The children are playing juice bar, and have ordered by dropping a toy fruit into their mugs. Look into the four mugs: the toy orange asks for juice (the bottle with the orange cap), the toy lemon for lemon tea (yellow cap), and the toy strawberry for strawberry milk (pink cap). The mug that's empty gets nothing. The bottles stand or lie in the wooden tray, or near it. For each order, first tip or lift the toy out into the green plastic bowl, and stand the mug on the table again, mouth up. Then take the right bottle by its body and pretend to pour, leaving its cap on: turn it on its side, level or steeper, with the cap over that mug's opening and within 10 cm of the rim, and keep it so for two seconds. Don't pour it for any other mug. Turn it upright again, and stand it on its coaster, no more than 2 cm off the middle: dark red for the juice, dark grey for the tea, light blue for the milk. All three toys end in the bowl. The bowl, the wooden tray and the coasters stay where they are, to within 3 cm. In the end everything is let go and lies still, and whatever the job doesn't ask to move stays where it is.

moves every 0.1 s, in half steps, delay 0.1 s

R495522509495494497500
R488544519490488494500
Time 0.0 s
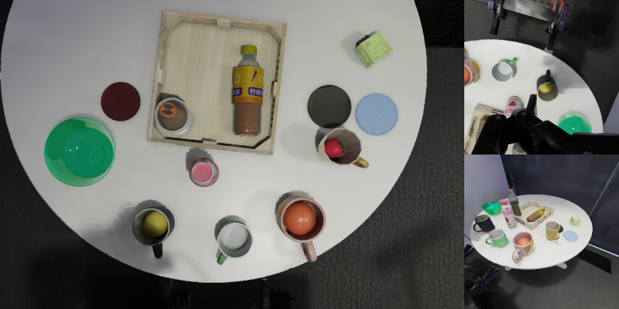C587 R472652192491600497403491475088e494593078

R481568531484480488500
R477584542481476486500
R479586546480474483500
R480586549480474483500
R479584550480472483500
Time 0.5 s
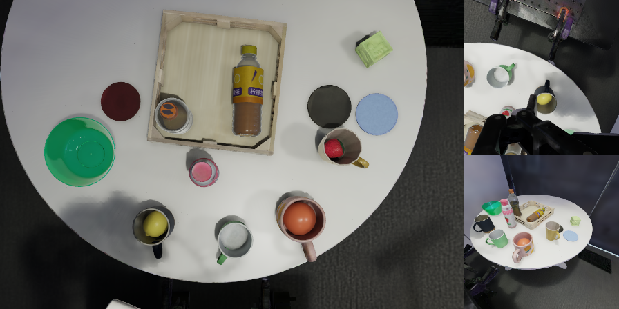C587 R469664195498599486406494467088e493588088

R478578552480472483500
R475578555480472483500
R474578557480470483500
R476576558480472483500
R476578558481472481500
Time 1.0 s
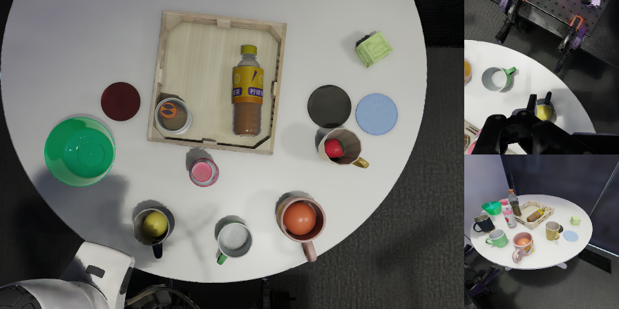C587 R465680201511596475412498453088e490583108

R475580560481470481500
R474576557481472481500
R472578558481472481500
R472580558481472481500
R473576556483472482500
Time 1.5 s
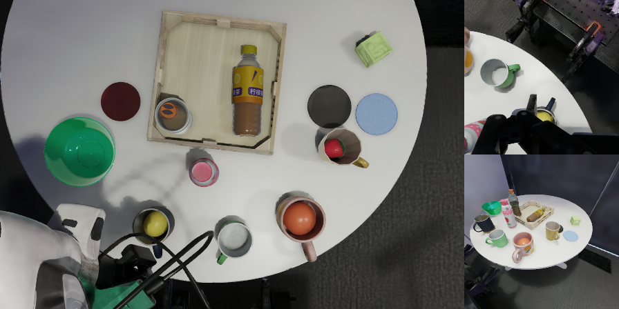C587 R462695207527590466421501439088e484584130

R473578556481472481500
R473578556480472479500
R475572553482476480500
R475572553480476479500
R475574553481474477500
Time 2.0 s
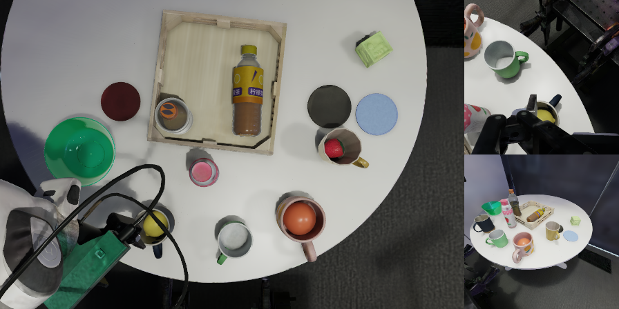C587 R458711214543582463432503426088e477591151

R477566549483476478500
R474570550482476475500
R473572552482474475500
R475562548483478478500
R475562548483478478500
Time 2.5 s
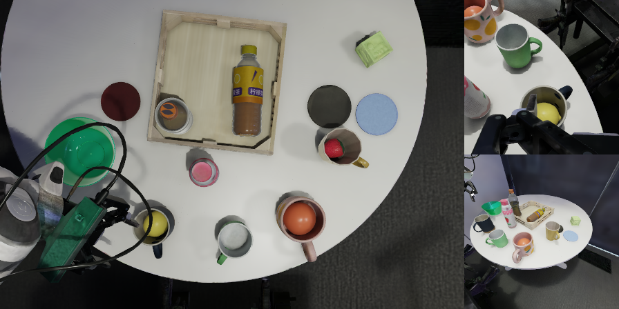C587 R454725221559572464445503416088e469603168

R479558546485478479500
R484544544488482481500
R487538541489484484500
R489530538491486485500
R491522534492486486500
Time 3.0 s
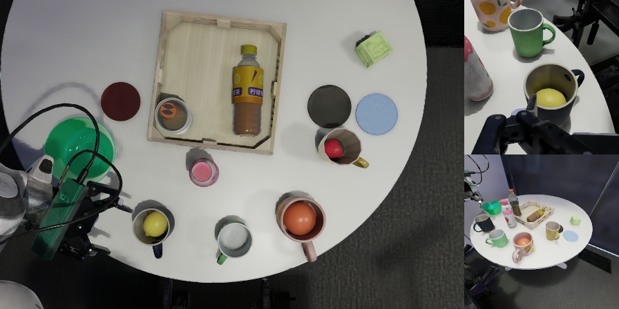C587 R451736226570563466456501410088e460617178

R494514529493488489500
R495510527495490490500
R496508526495492490500
R497506524496492491500
R497506524496492491500
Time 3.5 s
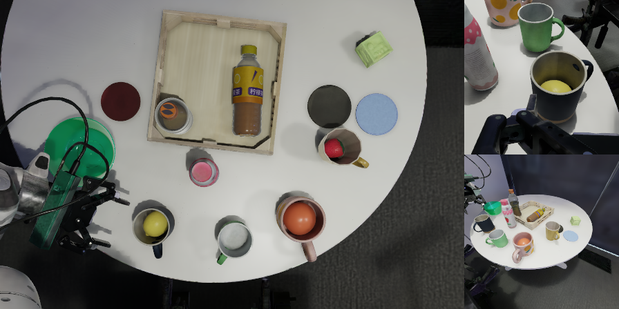C587 R449741228575558468461500408088e456624181

R496506521495492492500
R497504520495492492500
R498500518497494493500
R501494517497496493500
R502490515499496494500
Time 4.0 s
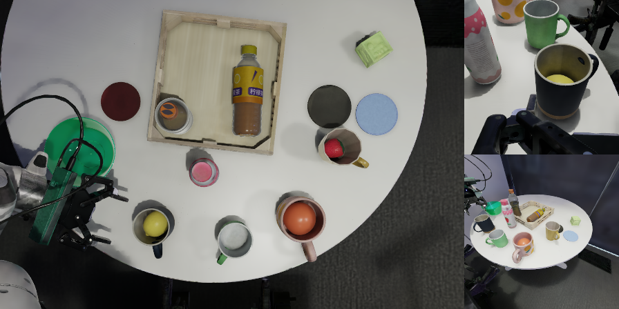C587 R449744230577556470464499407088e454629182

R503488514
R503488514
R503488511
R501490510
R500494507
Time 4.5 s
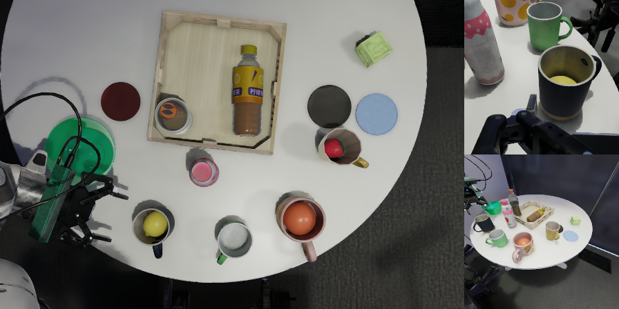C587 R449743231579554471465500406088e453630182

hold
hold
hold
hold
hold
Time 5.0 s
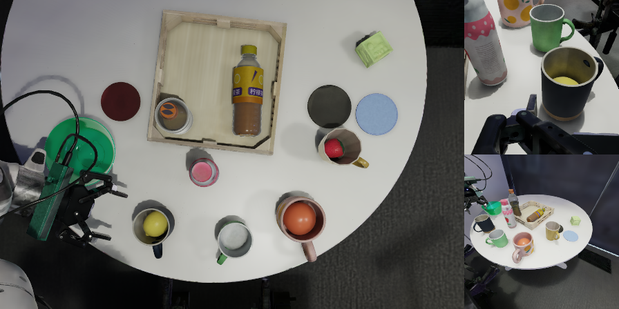C587 R449742232579554471466500406088e453630182

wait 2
R518510494500502500500
R535520489500504500500
R554532481
R567542475499506502500
R568548474
R564548472
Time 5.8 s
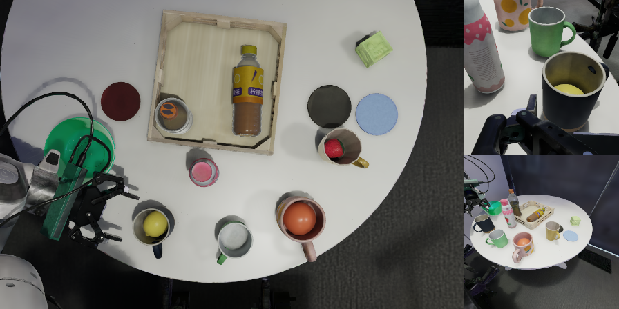C587 R455746230580552469464499407088e454631183

R554540472504502505500
R545534473507500504500
R534524476507500504500
R525516478508500502500
R515506483507502504500
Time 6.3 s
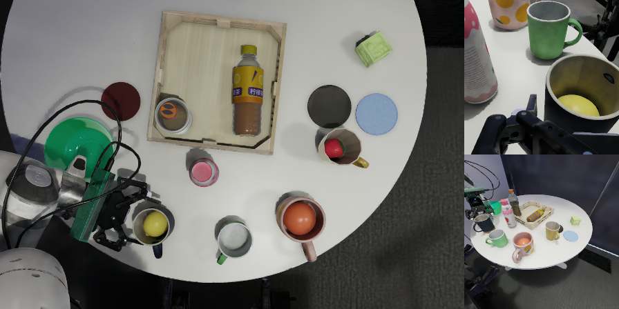C587 R465753227580551468464497407088e457631185

R508500486509502505500
R505498489509502505500
R504496490509502505500
R504496490510502504500
R505496489510502504500
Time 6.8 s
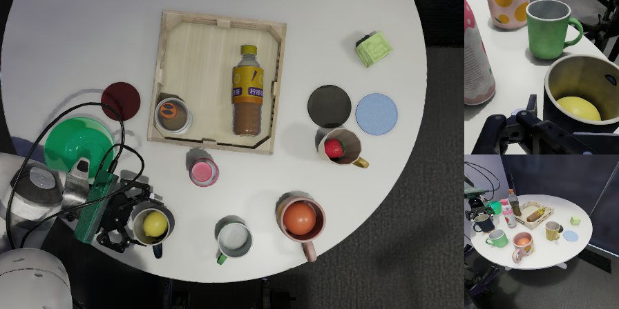C587 R465754227580551468464497407088e458630184

R505494489507502504460
R506496487503502502460
R505498489502502501460
R501502491500500500460
R499502494498500499460
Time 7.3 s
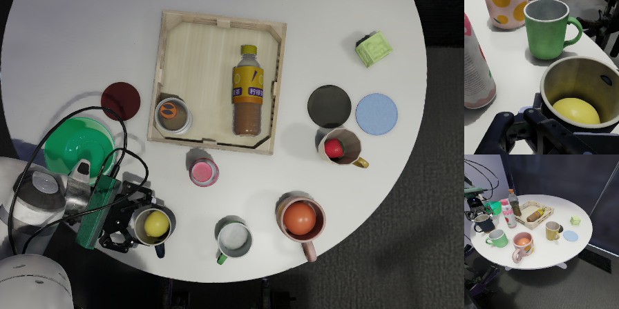C587 R466753226578554470464500407078e459627183

R498502496498500499460
hold
hold
hold
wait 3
R499488502
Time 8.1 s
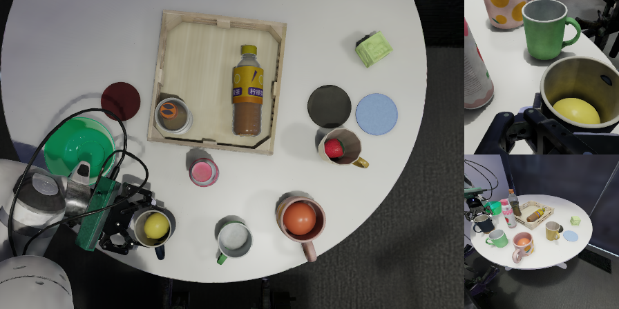C587 R466753225578554470464500407078e459626183

R501474503
R501454503
R501434503
R502424504
R503422502
R504432498
R506444494
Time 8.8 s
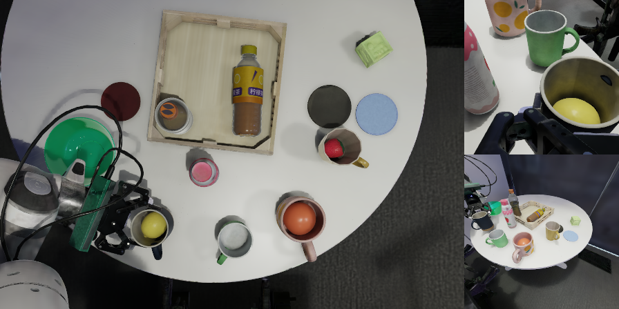C587 R465747226579554470463502407078e460624182

R505458491
R505468491494500501490
R504474493494500501490
R504476493494500501490
R503476495494500501490
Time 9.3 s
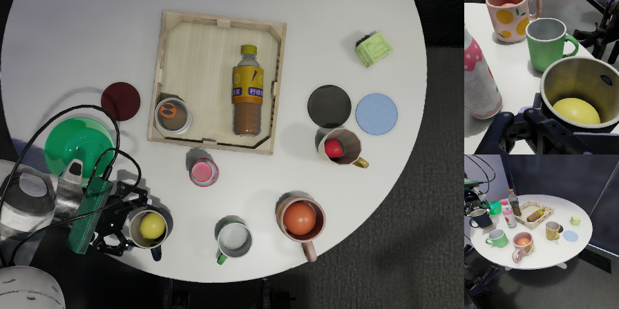C587 R466744226579554470463502407078e460621180

R503476495494500501490
R504478498
R504482498
R503488499
R503496499
hold
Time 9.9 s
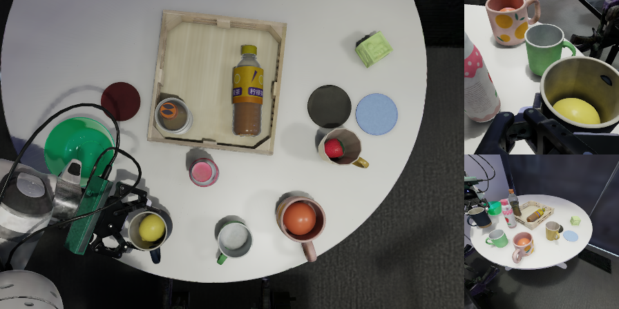C587 R466740225578554469463500407078e461619179

R502506501
R502506501
R499506502
R498504503
R495504504
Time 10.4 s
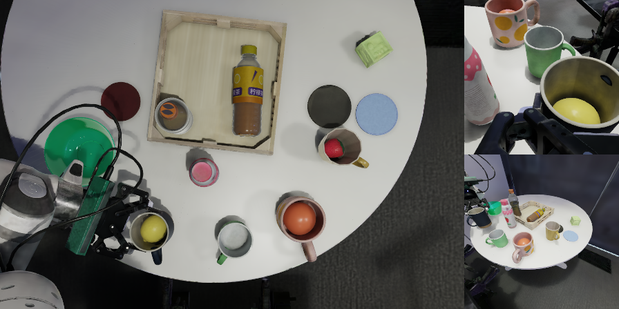C587 R466740225579553469463500407078e461619179

R495504504
R481496512499498509490
R467488520496496518490
R446474535495494532490
R431460544493492542490
R442460537495494535490
R439456538495494539490
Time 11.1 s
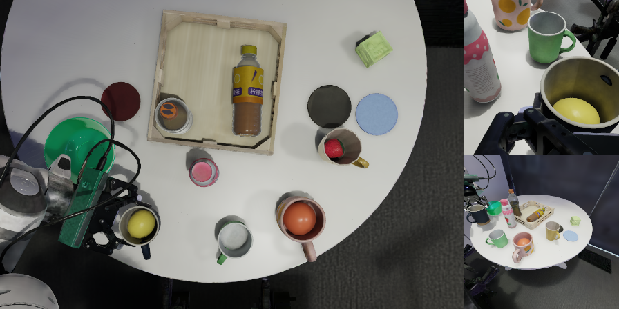C587 R459738229572562469467492406078e462617178

R436460538493494542490
R445472532494496536490
R439470538494494541490
R432468543492492544490
R443476535494494536490
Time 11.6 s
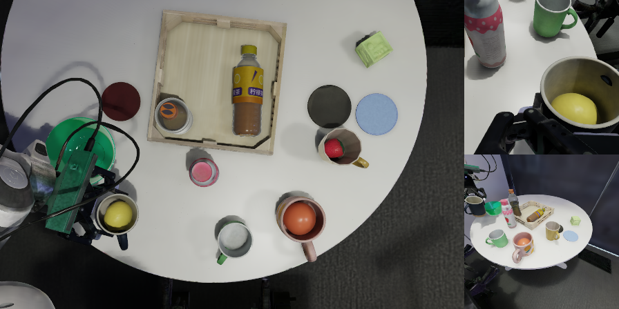C587 R449731234558575469474481405078e465613176

R435474540494494541490
R428474545493494545490
R441482539496494537490
R435486545494494541490
R427492549493492545490
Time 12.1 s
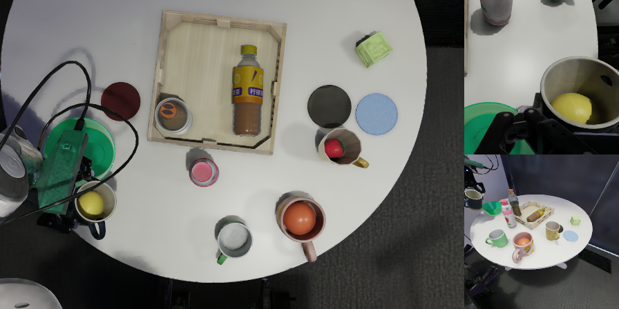C587 R438727240541585467484471406078e469612177

R413502554491492553490
R404512561489492556490
R402526564488492558490
R402538569488492558490
R425534557492496544490
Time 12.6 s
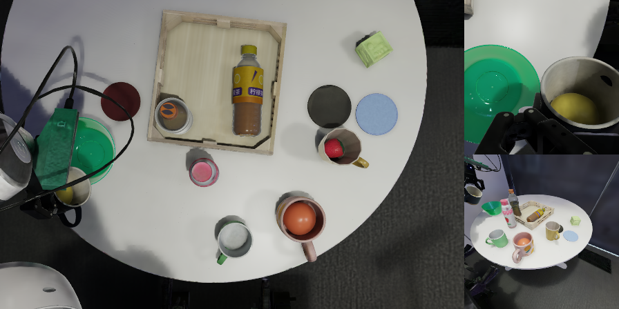C587 R424726246517592464500463407078e471615180

R425538557492496544490
R419536559491496549490
R431528551494498541490
R436532550493498542490
R445536548492498544490
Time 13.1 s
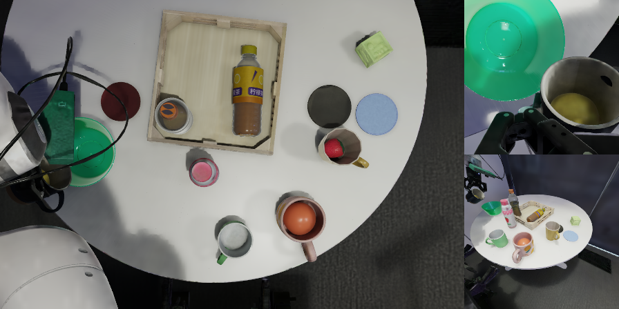C587 R412732253498591459514460410078e473625187

R456528541493500538490
R469528535493500538490
R478524531494500541490
R486516527493500542490
R493510524492500547490
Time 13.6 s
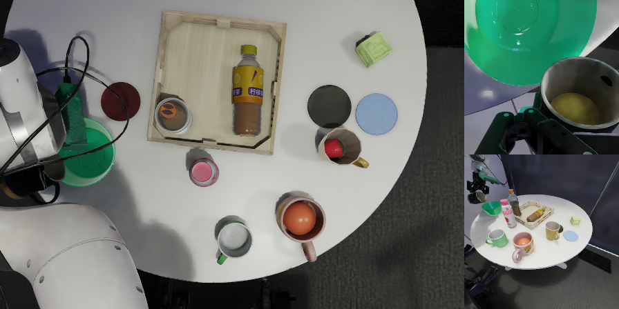C587 R407738255482587454526459412078e476633192

R498504522492500547490
R498500522492500547490
R497498520492500547490
R497498517492498547490
R497496517491498546490
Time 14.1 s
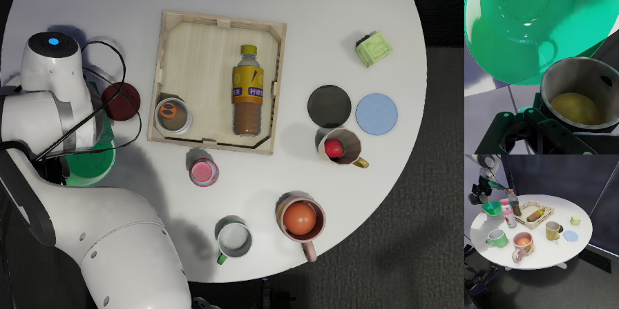C587 R408740256465578449538462416078e484638195

R498496515490498548490
R499494516490498548490
R503492518489498549490
R505492519488500547490
R505490519489500545490
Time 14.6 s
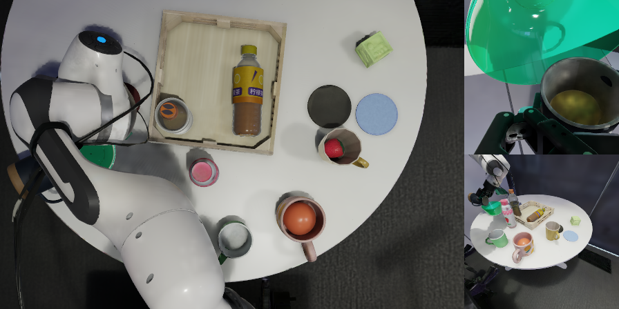C587 R409741256451566443551469420078e490645197

R504490521490500539490
R502488520491502534490
R499486521492502528490
R497486520493504524490
R497484520496504518490
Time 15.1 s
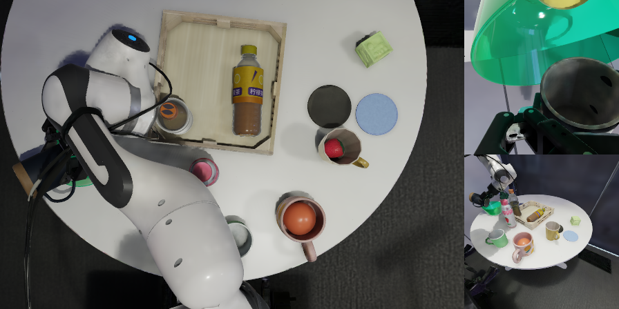C587 R411742256443555439558474422078e493653199

R498484518496506514490
R499484516495506511490
R501484514495506511490
R502486513496506510490
R504494509496504507490
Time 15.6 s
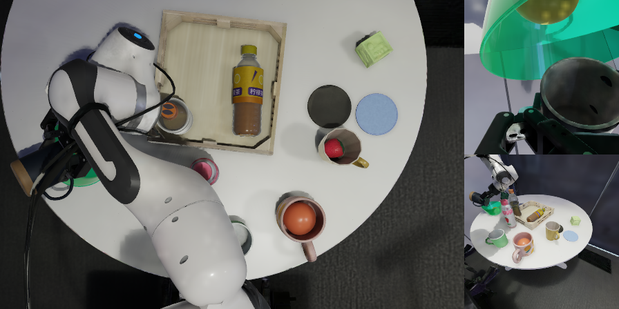C587 R410741258439551439558477422078e493656199

R502498504
hold
R494502499
R495500497
R497500498
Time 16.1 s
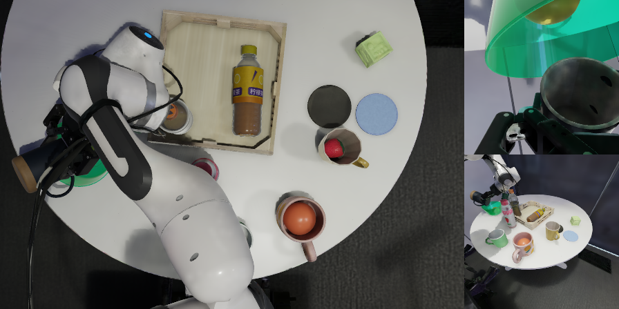C587 R411740259437548439558477422078e494658200

hold
hold
hold
hold
R504502500
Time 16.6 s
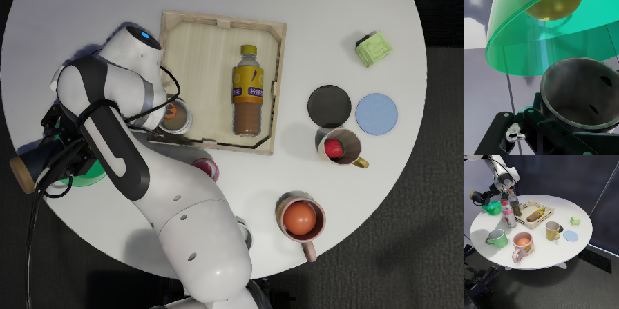C587 R410740259437548439558477422078e494658200

R504502500
R506502499
R504502498
hold
hold
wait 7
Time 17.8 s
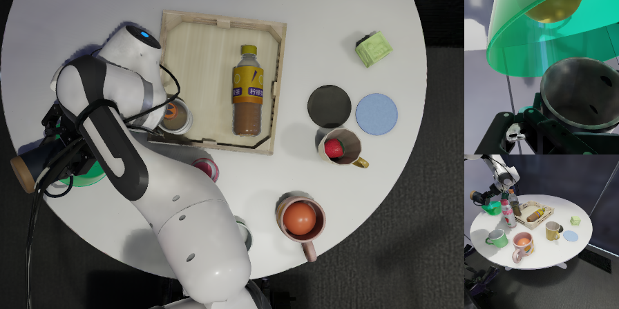C587 R410740259437549439558477422078e494658200

hold
hold
hold
hold
hold
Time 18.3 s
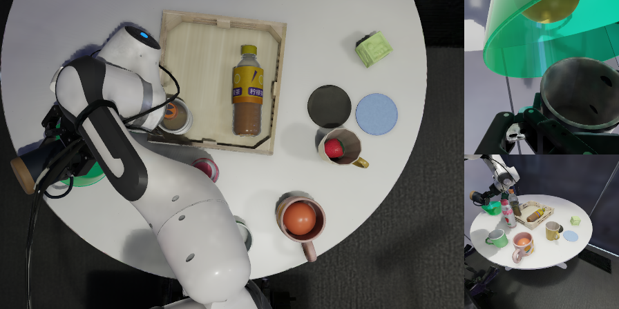C587 R410740258438549439558477422078e494657199

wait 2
R499498502504502490490
R496496500506504483490
R491494499507506469490
R488492497512508458490
R486494496513508449490
R484494495516508444490
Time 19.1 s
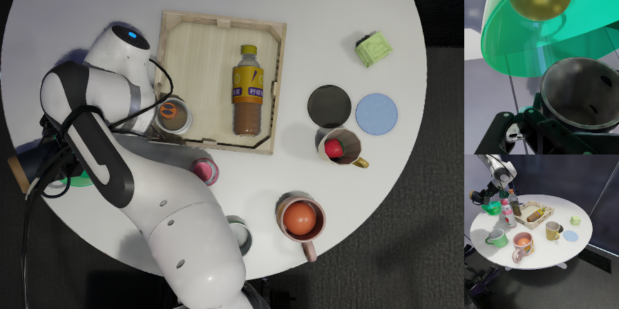C587 R409739259442558442551471419078e492651199

R484496495514506443490
R485500498517508442490
R486500501516508444490
R487502502516508444490
R494490501516508444490
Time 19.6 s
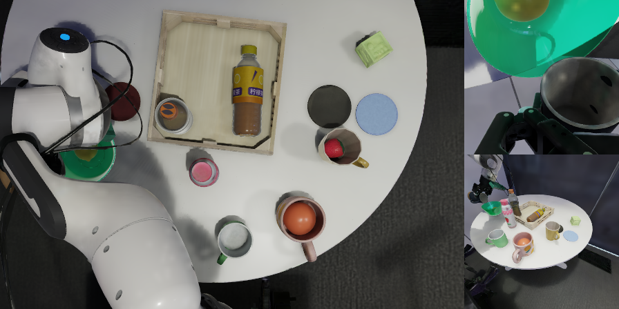C587 R406738257463578449535461415078e484638195

R498482503516510444490
R520468491516510444490
R541458478516508444490
R566456465513508445490
R583456457513506445490
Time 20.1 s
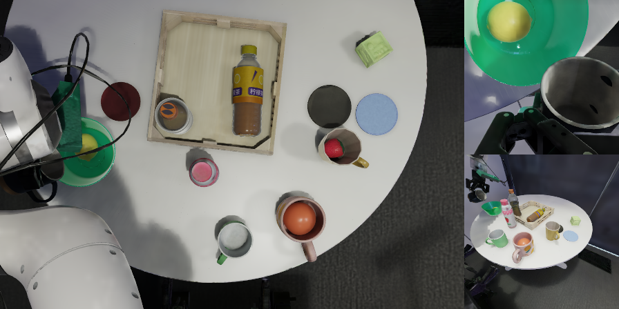C587 R409734256488590457515459410078e474630190

R566468465509504459490
R567472459510504457490
R569476456511504455490
R551484466510502464490
R555486461510500461490
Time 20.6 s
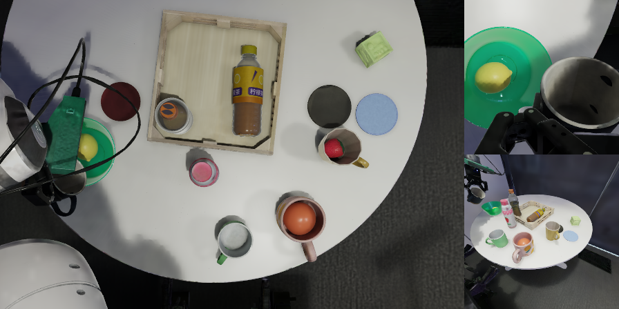C587 R423729250511592462498462408078e472619183

R560486459511502455490
R572492455513504449490
R577498451513504445490
R577508451513504445490
R577516451513502445490
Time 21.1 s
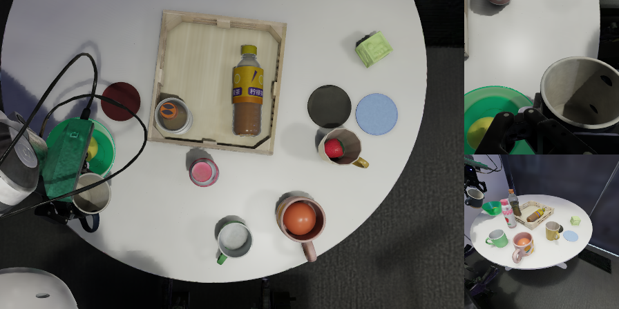C587 R437728242534587464483469407078e470613178

R553514467511500460490
R551518470511500460490
R553520471512500458490
R543514480510498464490
R545522476510498461490
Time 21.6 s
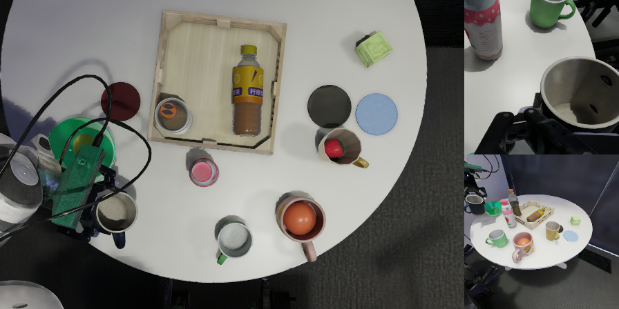C587 R450732234554577466470479407078e467612176

R549528474509498459490
R538526481509498463490
R539534482509498463490
R538540484510498461490
R536544487509496463490
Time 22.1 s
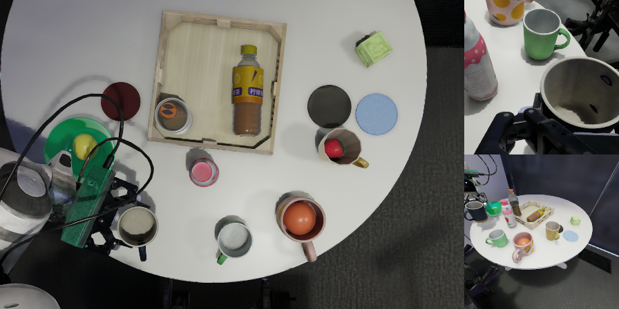C587 R461735227568565466463490408078e464613176

R530550490507496466490
R512556500504494474490
R498556511503492483490
R488544516503492488490
R481542523502492492490
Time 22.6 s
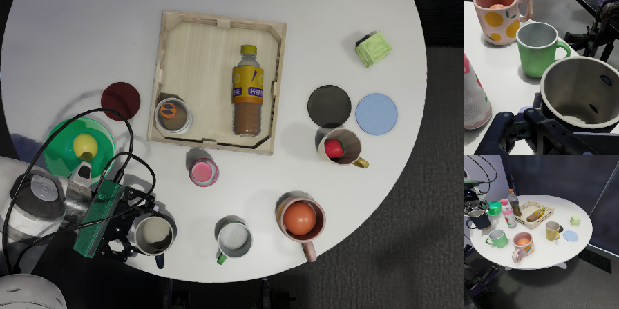C587 R468743222576555465460498408078e461618178

R477540530503490495490
R477536530502490497490
R477538530502490497490
R476538528502490497490
R476540528502490497490
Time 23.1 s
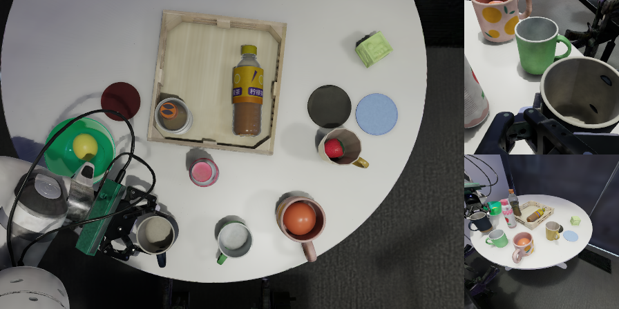C587 R468747222576554465459498409078e460621180

R476536528504490498490
R476538528504490498490
R477538526504490498490
R479536527504490498490
R479532527502490497490
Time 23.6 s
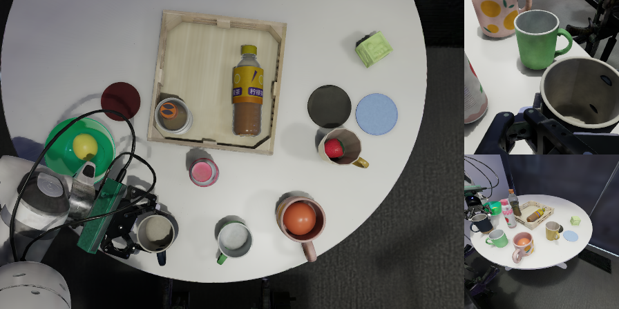C587 R468750223576554465459498409078e459623181

R479526527502490497490
R478524524502490497490
R478520524502490497490
R479520522502490497490
R479518522502490497490
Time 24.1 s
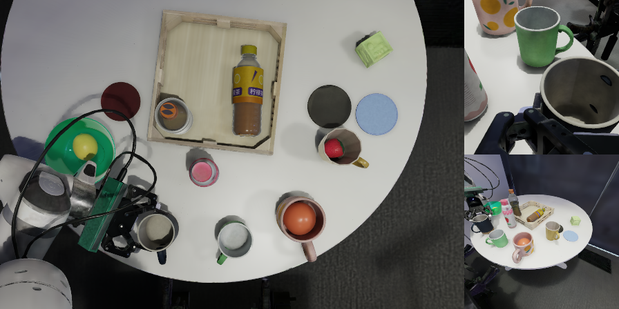C587 R468751223576554465459498409078e458625182

R481518519502490497490
R485514512501494498490
R493506507
R498504503
hold
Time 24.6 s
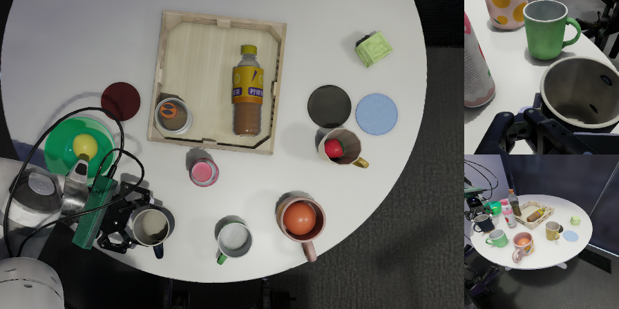C587 R465753226579553469464500407078e456627182

hold
R503504499
R503504499
R503504499499500502514
R501504498499500502511
R499502497499500502511
